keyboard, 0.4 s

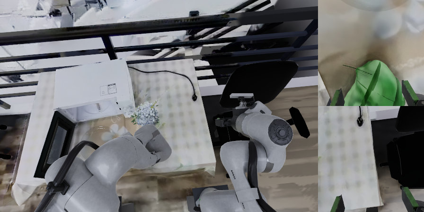R 299 778 305, -5 89 46, 99 0 10, 87. L -176 1070 223, -18 97 15, 9 -13 99, 87. Camera 1167, -2 90 44, 100 2 0

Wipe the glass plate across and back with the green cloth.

L> a12 r10 w6 i2 x1
